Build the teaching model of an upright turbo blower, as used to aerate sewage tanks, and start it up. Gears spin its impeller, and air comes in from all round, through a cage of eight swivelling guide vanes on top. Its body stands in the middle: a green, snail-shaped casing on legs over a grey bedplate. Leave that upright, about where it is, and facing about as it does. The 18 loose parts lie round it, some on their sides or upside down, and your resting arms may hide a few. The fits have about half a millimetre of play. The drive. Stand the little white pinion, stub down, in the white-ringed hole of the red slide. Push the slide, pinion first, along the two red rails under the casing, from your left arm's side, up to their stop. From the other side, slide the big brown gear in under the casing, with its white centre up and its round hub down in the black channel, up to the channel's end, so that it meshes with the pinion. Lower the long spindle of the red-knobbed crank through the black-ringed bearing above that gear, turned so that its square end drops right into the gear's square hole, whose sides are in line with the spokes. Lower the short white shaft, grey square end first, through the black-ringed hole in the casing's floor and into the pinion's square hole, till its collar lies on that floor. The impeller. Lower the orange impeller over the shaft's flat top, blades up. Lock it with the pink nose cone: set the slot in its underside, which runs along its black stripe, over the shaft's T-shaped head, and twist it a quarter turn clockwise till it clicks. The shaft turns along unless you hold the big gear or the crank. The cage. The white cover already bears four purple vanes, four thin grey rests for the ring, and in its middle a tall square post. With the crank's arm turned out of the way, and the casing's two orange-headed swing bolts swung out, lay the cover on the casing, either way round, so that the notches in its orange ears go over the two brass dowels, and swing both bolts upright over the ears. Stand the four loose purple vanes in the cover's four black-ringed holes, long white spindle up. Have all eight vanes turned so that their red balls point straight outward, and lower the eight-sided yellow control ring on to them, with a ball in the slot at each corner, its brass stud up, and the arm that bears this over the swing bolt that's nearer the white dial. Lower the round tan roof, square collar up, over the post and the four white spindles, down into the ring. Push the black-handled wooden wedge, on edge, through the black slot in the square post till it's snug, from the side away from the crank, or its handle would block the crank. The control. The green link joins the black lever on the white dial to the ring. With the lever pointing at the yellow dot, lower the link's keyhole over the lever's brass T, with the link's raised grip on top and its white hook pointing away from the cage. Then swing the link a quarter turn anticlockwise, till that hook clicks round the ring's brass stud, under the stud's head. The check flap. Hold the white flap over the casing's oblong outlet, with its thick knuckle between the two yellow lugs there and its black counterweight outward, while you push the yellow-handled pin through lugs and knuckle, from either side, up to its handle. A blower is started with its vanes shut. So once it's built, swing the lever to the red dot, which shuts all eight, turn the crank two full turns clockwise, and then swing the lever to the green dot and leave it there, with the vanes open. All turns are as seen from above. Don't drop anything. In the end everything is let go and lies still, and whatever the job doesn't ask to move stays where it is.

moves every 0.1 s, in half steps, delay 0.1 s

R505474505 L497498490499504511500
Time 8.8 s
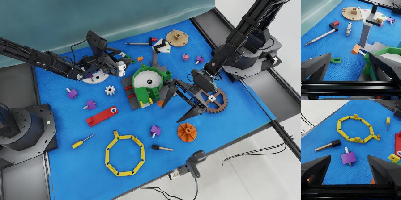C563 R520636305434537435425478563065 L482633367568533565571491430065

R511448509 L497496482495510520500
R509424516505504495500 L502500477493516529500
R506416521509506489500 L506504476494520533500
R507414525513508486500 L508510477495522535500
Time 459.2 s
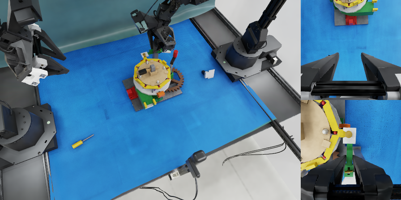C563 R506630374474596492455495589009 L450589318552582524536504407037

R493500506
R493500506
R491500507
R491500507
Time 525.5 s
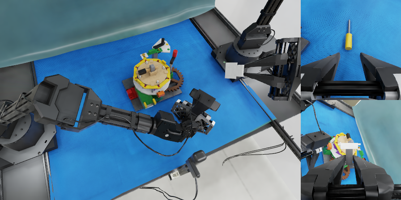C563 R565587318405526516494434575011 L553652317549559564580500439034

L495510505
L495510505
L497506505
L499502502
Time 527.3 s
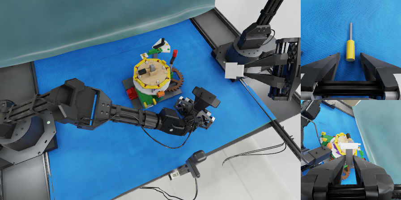C563 R565587318405526516494434575011 L558660324549559565579502439034

L504498501
L502498501
L502498501
L502498501500500500466
L502498501500500500466
L502498501500498500480
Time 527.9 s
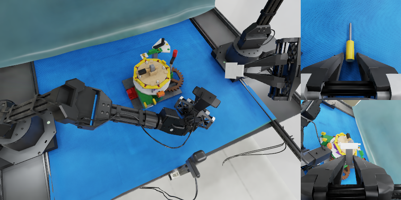C563 R565587318405526516494434575011 L558660324549559565579502438017

L502498499500500500488
L500498500500500500488
L500496500502500499488
hold
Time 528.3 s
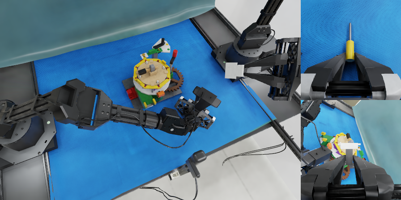C563 R565587318405526516494434575011 L558660324549559565579502439013

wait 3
L499488498
L499476498
L499464498
L501454496
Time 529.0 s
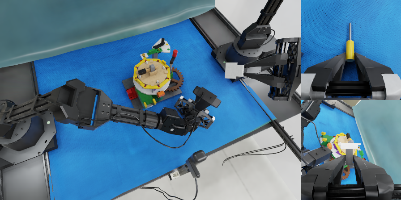C563 R565587318405526516494434575011 L558660325548559565579504439013

L503454497
L503464497
L503474497
L503476497
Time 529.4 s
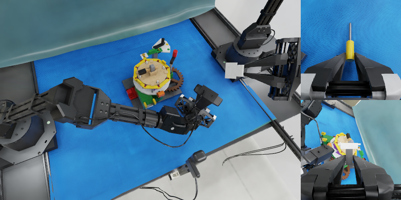C563 R565587318405526516494434575011 L558657325548559566579504439013

L503476497
L503476497
L503482497
L501488498
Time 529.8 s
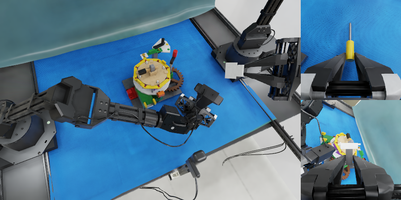C563 R565587318405526516494434575011 L558655325548558565579503439013

L501494498
hold
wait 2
R500454485 L501462498
R501408473501498502490 L501426498
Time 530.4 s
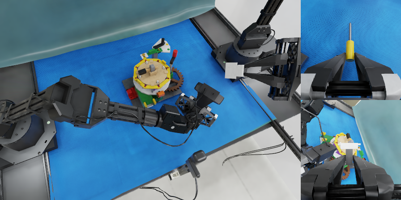C563 R565586318405526516494433574011 L558654325548558565579503439013

R500370469 L496388493503502495490
R500358477495498504490 L492370486504504491490
R499354490492500502490 L483366478505506488490
R499352502492502502490 L476370471508506490490
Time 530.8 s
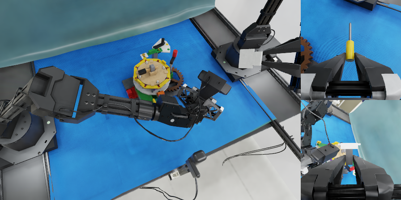C563 R565567314404525515494431572011 L557635324550556566579502438013

R495360518483506498490 L466378466509508489490
R490368532478512494490 L459382464510508491490
R486408531473514491490 L457400466510506491490
R482448526471516491490 L459420470509506493490
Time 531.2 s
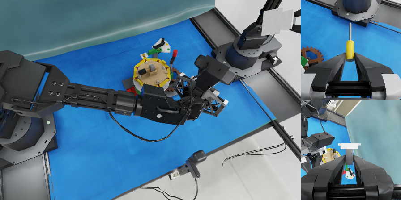C563 R565545316405528517495436577011 L550612319557549566576499435013

R481474522470516490490 L459438472507506496490
R487484514477512492490 L472462481505504496490
R486488510479512493490 L469466477505504496490
R488492508478512494490 L460466474506506498490
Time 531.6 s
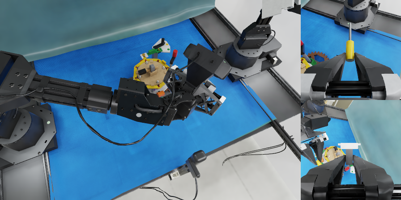C563 R563541320409535520498448585011 L543599316560544567574499433013

R484496509473516493490 L452456468507506496490
R488498503479512493490 L465470472505506496490
R488500503481512493490 L461482471506506500490
R488502501479512493490 L450486470507506502490
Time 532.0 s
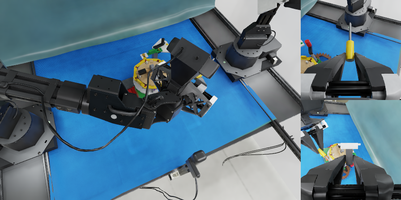C563 R561541322412542522503459591011 L535590311564540566572499431013

R486500502476516494490 L442484462507508502490
R488500501482512495490 L458490468504506501490
R488500501482512495490 L456506468505506503490
R490502501479514493490 L445518467508508506490
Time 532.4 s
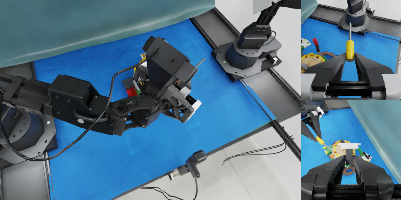C563 R560542323415548523509470595011 L525585306566538565570500428013

R488502501476516494490 L436522457508510508490
R490500501482512495490 L457522464506508507490
R488500501482512495490 L458534468507506511490
R488500501478516496490 L450546468509506512490
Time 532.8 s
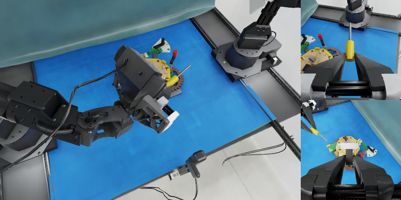C563 R559542324419554524515480597011 L515585301568537563566504425013

R488502501476518494490 L440554464510508514490
R490500501482512495490 L458544468509508512490
R489500499482512495490 L459552472510508514490
R489502499480514495490 L456562475511506516490
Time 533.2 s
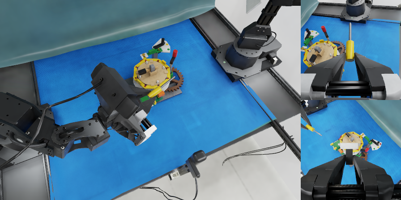C563 R558543325423559524524491597011 L505589296569538562563510423013

R488502501478518494490 L446572471512508520490
R490500501484512496490 L462560475511506516490
R489500499482514497490 L461560480512506515490
R491500498480516495490 L456568483514506519490
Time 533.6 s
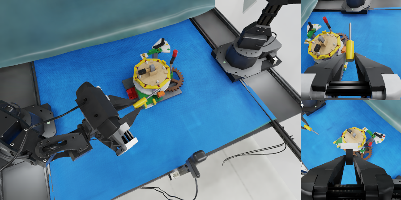C563 R557544326427564524532501595011 L496596293569540561559518421013

R487502499478518494490 L447578479517508522490
R489500499484512496490 L462564483513506517490
R489500499482512497490 L459566488515506519490
R491500498480514495490 L452570492518506520490
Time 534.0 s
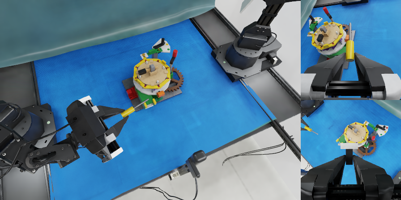C563 R556545327431569523541510591011 L488605290568542560554528420013

R489500499478518494490 L444578493521506523490
R489500499484514496490 L461562494517504518490
R489500497482514497490 L459562501519506518490
R489500497480516495490 L450572507525506522490
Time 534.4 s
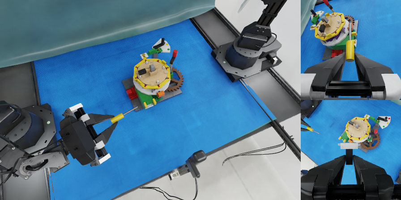C563 R556545327435573522549519585011 L480613290567542561548538421013

R489500499478520494490 L444578509529506523490
R487500497475522492490 L447582517534508526490
R487498497471524493490 L451584526538510527490
R487500497478520494490 L462570527533508522490
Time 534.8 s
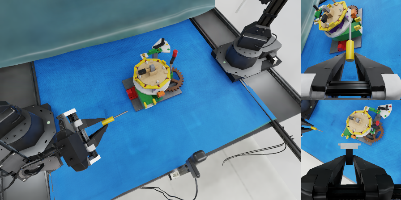C563 R555545327440578519560528574011 L471623292565540564540554426013

R486500495480518495490 L490568532526506518490
R486500495478518496490 L515574539523504515490
R488500495478520494490 L525580547521502517490
R483502492475524492490 L530580550515500517490
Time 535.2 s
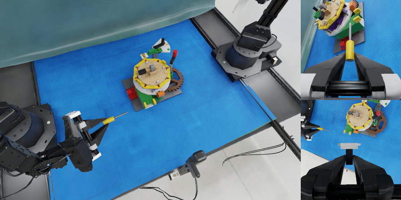C563 R554546327445582516570535562011 L471632296566536566533565432013

R481504491473528491490 L534580549506500515490
R481502493480520495490 L526560534503500512490
R473512485481522493490 L524540527503498510490
R463522473477526492490 L526528520504500507490
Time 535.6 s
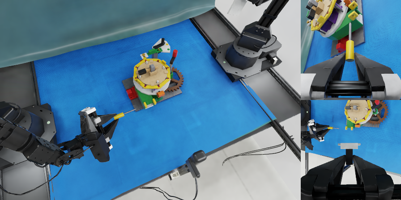C563 R552547326451586512580540545011 L477640303564537567529569434013

R453540465485524492490 L523524516504498505490
R450550460494514493490 L515522519504498505490
R449556456500508494490 L512522515504498507490
R460540469499504496490 L507524511504498507490
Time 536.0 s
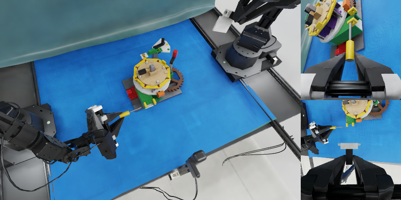C563 R545554320456589512587538531011 L481640305565537567530569434013

R463544473501502496490 L500524508502498508490
R461550471505502496490 L496526507502498508490
R456566467509502495490 L496524507502498508490
R466552474507500496490 L494522508504498507490
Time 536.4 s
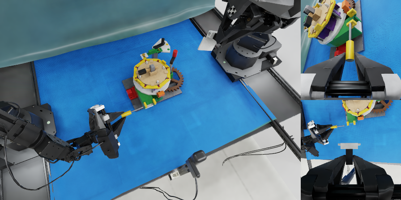C563 R539562314459590515588536530011 L482641305565537566529569433013

R466554480507500496490 L494522508504498505490
R463560479507500496490 L495516505
R459572478509498493490 L497510505
R469554484507498494490 L499504502
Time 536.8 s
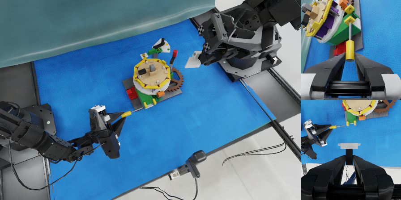C563 R534572310461590520589532532011 L482643306564538567527570434013

R471556485507500494490
R469562486509498495490
R464574483511498493490
R472554489507498496490
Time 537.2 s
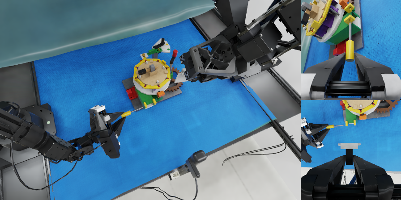C563 R529582306463590524590527534011 L482643306563538568528570435013

R473554493507500496490
R471562491507498496490
R466576491509498493490
R474556497507498496490
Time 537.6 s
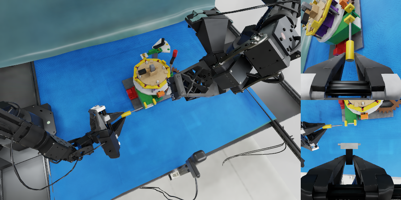C563 R525593304466589529590523536011 L482643306563538568528570435013

R477556500505500495490
R477562500507498494490
R473574499509498493490
R480556501505500495490
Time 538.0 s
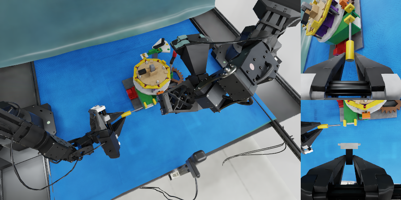C563 R521604303468589533591518538011 L482643306563538568528570435013

R480556503505500495490
R480562501507498494490
R476576502509498493490
R482554503505498496490
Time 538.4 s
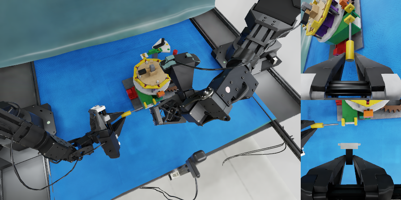C563 R518616302471589537591513539011 L482643306563538568528570435013

R484556509505500495490
R485562512505500495490
R483576515506498492490
R489554511505500495490
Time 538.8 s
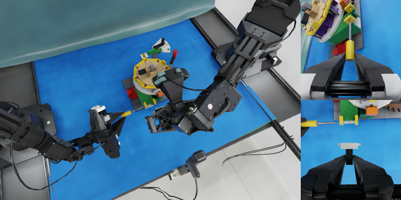C563 R516628303474588540591508541011 L482643306563538568528570435013

R488552509505500495490
R489554511505500495490
R489556511505498495490
R489548511
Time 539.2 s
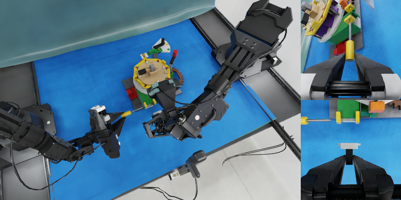C563 R515639304477587543591503542011 L482643306563538568528570435013

R488534509501500498490
R488516516
R485500523
R484492523
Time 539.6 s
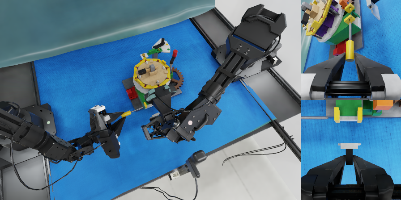C563 R514645305478587545591501542011 L482643306563538568528570435013

R485486521
R486480518
R488476516
R486474516
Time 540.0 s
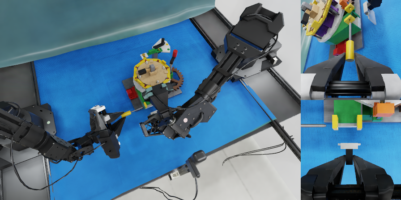C563 R513647308479586546591499542011 L482643306563538568528570435013

R485470514
R486468510
R489468505
R492468500
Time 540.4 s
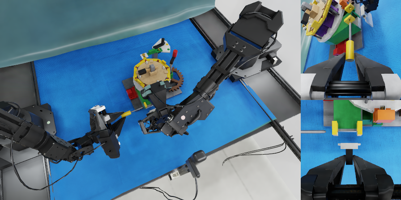C563 R512647310480586547591499542011 L482643306563538568528570435013

R492470502
R492470502
R494476502
R496486501
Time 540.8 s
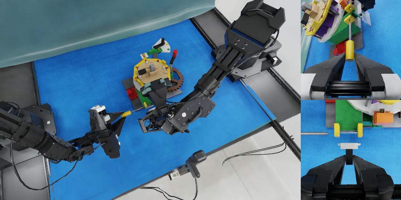C563 R511645310478587545591501542011 L482643306563538568528570435013

R498496501
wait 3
R501496502
R499492504502500499490
R498492507
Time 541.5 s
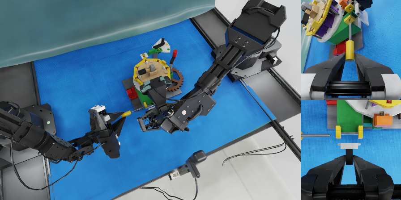C563 R511644311478587545591501542011 L482643306563538568528570435013

R494494510
R493494512
R494496514
R494498510
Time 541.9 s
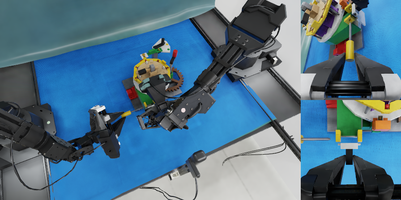C563 R510643312478587545591501542011 L482643306563538568528570435013

R495500505498500499490
R495500505
R497500503
hold
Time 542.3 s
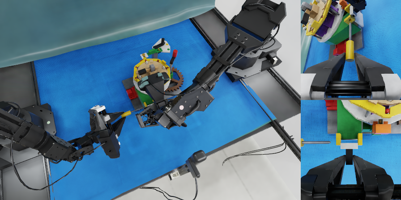C563 R510642313479587545591501542011 L482643306563538568528570435013

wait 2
R499500502
R498500507
R496498509
R494500510502500501490
R496500507
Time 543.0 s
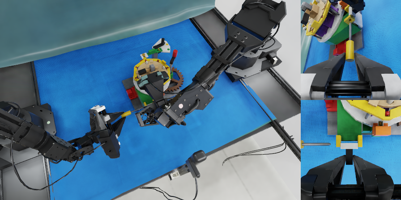C563 R509642314479587544591501542011 L482643306563538568528570435013

R497500503
hold
hold
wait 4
R498500501499502498490
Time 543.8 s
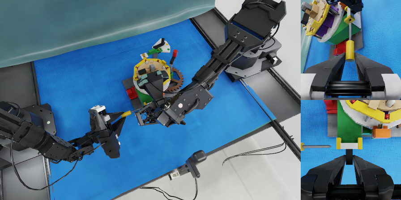C563 R509642315479587545591501542011 L482643306563538568528570435013

R500500500499502496490
hold
hold
hold
hold
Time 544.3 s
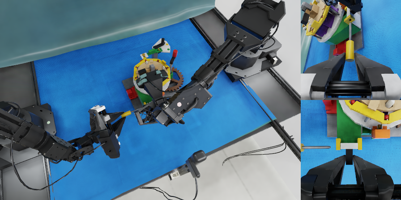C563 R509642315480587545591500541011 L482643306563538568528570435013

hold
hold
hold
L503502503501498502490
